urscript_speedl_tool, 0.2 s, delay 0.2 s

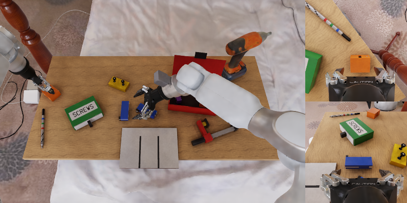R -84 812 439, -71 71 1, 1 0 100, 101. L -447 791 522, 9 99 13, -80 0 60, 82. Camera 987, 0 87 50, 100 1 0

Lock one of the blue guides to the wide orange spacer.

speedl(in_tool([0.032, -0.011, 0.091, 0.01, 0.01, -0.01]), a=5) # right
rq_move(0) # right
speedl(in_tool([0.016, 0.014, 0.106, 0.00, 0.03, 0.02]), a=5) # left
rq_move(47) # left
